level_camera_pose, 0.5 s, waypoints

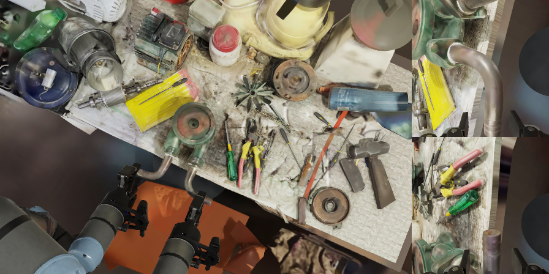R -14 1218 9, 28 67 69, -19 74 -64, 50. L -194 1234 86, 27 69 67, -6 71 -70, 50. Camera 1278, 0 99 15, 100 0 0
R496805252528567569481574436050 L452809272527569567494571430050

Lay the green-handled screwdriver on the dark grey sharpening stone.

R495796251521592533463539416050 L449800270525591532480537409050
